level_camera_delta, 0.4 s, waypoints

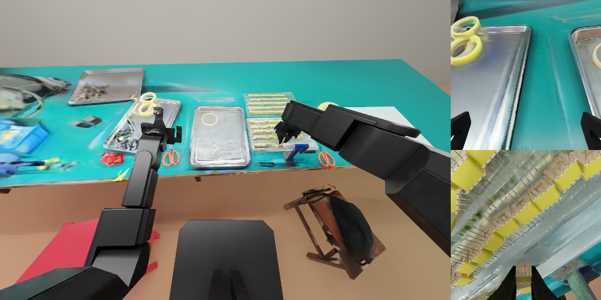R 285 570 380, 0 97 -25, 76 -16 -63, 12. L -244 477 393, -9 52 85, 99 16 1, 99. Base. Camera 596, 1 86 51, 100 -2 0

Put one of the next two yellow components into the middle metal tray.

R500459499500501500495 L500500500500500500500 B500500500
